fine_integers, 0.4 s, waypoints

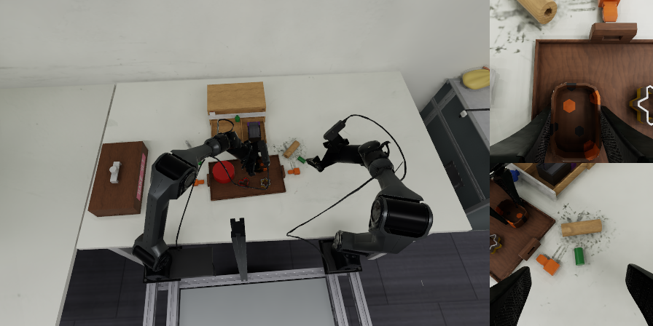R 315 -251 135, 50 44 -75, 66 -75 0, 89. L 342 -48 22, 4 -51 -86, -100 -7 0, 44. Camera -171 18 954, 49 -1 -87, -5 -100 -1
31451,-25080,13476,-25486,-9622,-9718,8913,34203,-4762,2208,19924,-18541,5477,4364

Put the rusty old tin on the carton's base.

31452,-25148,13494,-25527,-9572,-9685,8974,34196,-4701,2154,19971,-18496,5495,5634
